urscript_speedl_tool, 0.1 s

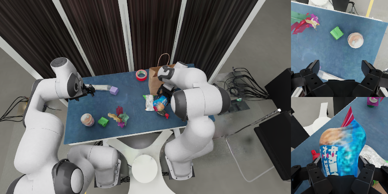R 112 1070 529, -35 84 -40, -78 -3 63, 68. L -385 852 455, 0 100 0, -94 0 -33, 84. Camera 1202, -1 88 47, 100 2 0

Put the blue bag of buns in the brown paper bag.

speedl(in_tool([0.047, 0.002, -0.174, 0.17, -0.08, -0.36]), a=5) # right
rq_move(50) # right
speedl(in_tool([0.000, 0.000, 0.000, 0.00, 0.00, 0.00]), a=5) # left
rq_move(4) # left
